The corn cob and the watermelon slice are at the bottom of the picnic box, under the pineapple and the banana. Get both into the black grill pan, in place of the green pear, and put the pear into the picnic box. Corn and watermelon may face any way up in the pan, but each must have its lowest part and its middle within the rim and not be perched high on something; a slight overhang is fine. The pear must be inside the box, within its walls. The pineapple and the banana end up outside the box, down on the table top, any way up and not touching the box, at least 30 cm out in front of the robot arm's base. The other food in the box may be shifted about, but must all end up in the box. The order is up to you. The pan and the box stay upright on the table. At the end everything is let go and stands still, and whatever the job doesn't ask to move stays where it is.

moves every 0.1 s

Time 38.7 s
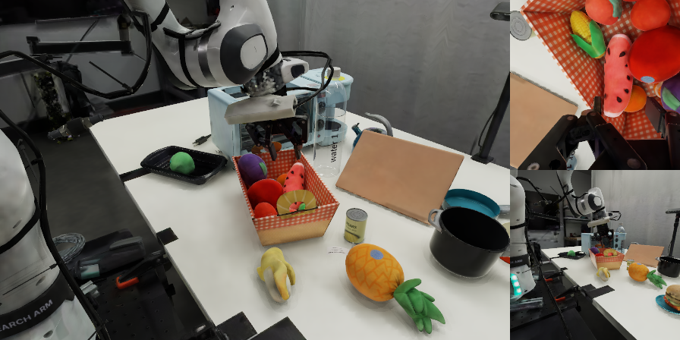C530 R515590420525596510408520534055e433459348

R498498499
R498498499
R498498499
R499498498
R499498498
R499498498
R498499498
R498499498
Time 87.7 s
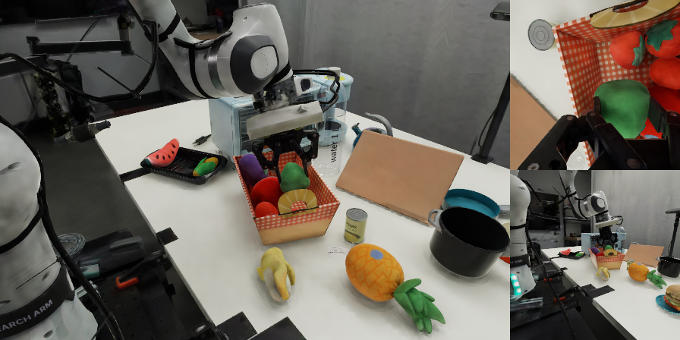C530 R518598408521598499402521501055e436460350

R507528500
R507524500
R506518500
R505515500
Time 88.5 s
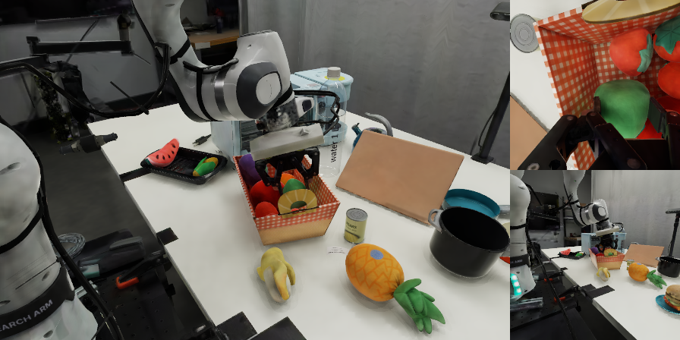C530 R519608408521598499402521501055e442464357

R503512500
R503510499
R502506500502500499514
R502504500502500499511
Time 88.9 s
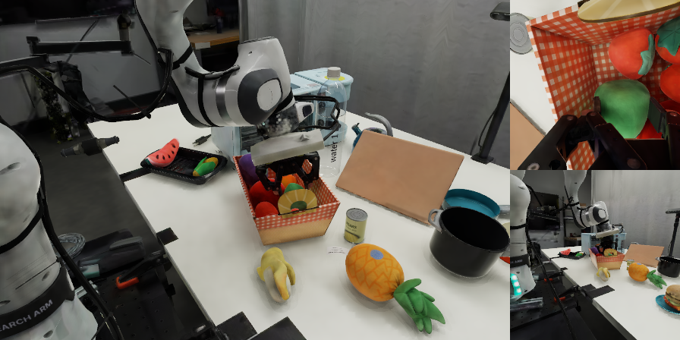C530 R519610408521598498402521501059e443465359

R502502500502501499511
R502501500
R502501500
hold
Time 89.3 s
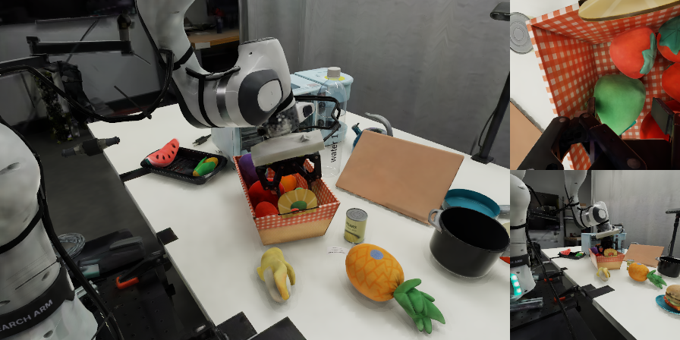C530 R519610408522598499402522501066e443465359

hold
hold
R498500499
R497500499
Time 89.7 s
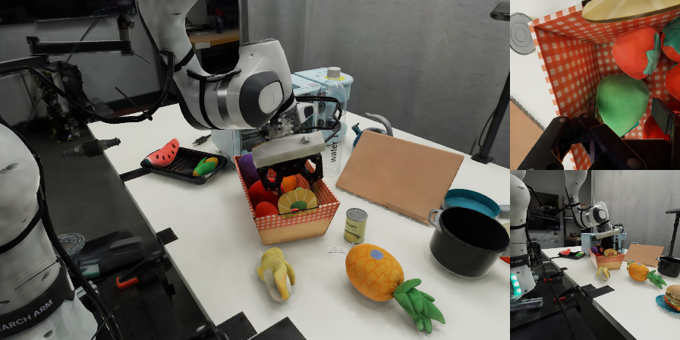C530 R520611408522597500403522502066e444466359

R497500499
R497500499
R498499500
R498499500
R499498500
R499498500
R499498500
R499498500
R499498500
R499498500
hold
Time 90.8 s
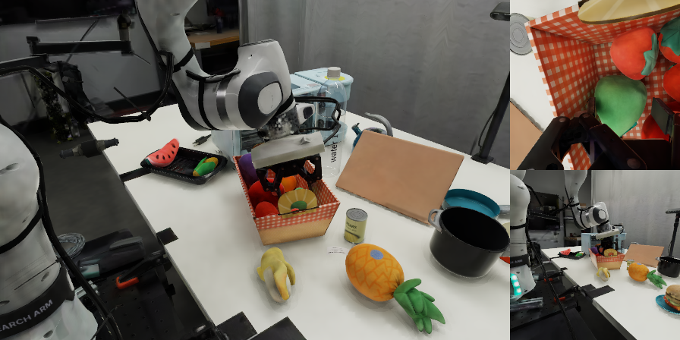C530 R520611408522598500402522502066e443466359

hold
hold
R497489500
R495479500
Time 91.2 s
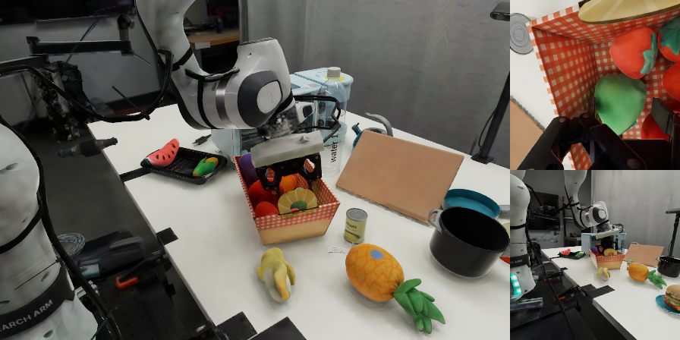C530 R520610408522597500403522502066e442465358

R490461499
R485446498
R480436497499499501523
R476431497499499501523
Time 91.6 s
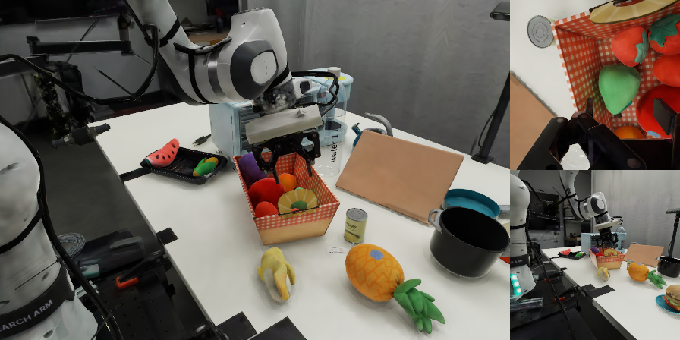C530 R517595409523597501403523502075e435460349

R472431496499499501519
R470433496499499501509
R470435496
R470436496
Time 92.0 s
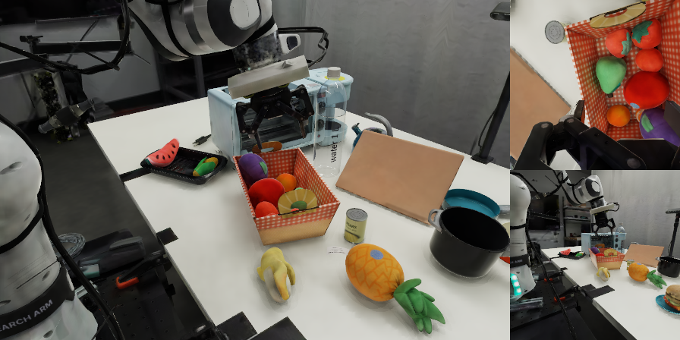C530 R511575409523597501403523501089e423456335

R477457497
R484476498
R490494499
R493503500499501503500
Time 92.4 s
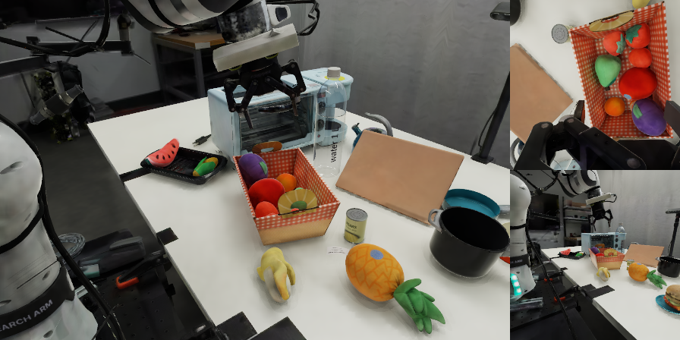C530 R507565407524597501403524501089e417455327

R494506501499501503500
R495505502
R497503503
R498502503
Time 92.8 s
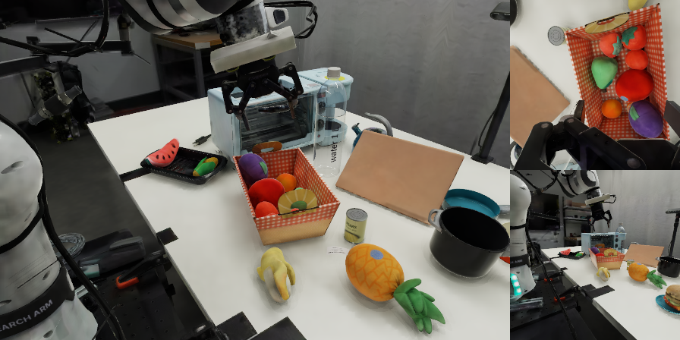C530 R506566407523597500403523501089e417455327

R500502503
R502501503
R503500502
R503499502
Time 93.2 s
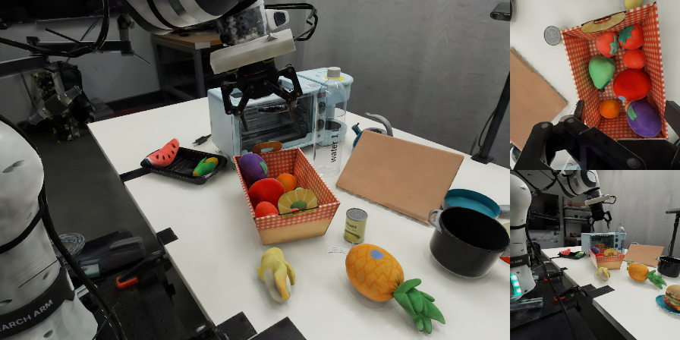C530 R505567408522598500402522502089e417455327

R503498502
R502499501
hold
hold
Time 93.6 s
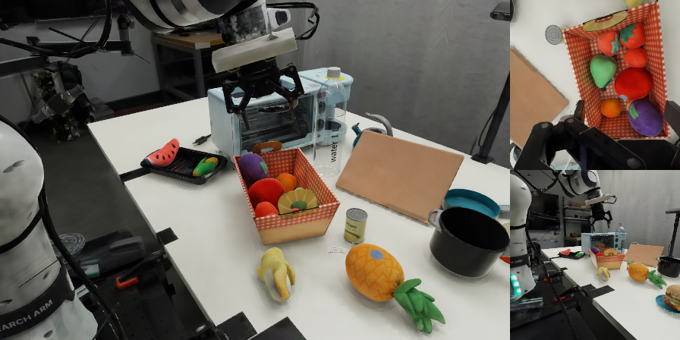C530 R506566408522598500402522502089e418455328

hold
hold
hold
hold
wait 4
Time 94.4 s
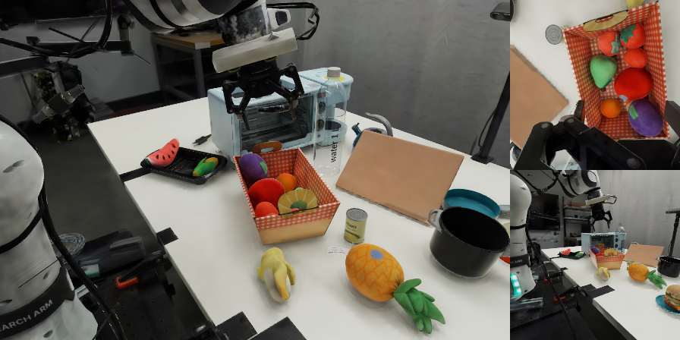C530 R506566408522598500402522502089e418455328

hold
hold
hold
hold
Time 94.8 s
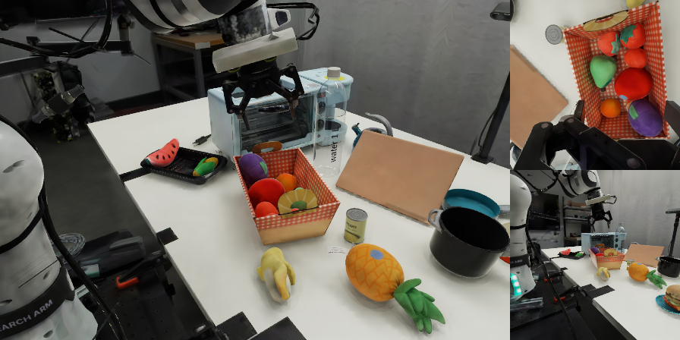C530 R506566408522598500402522502089e418455328

done
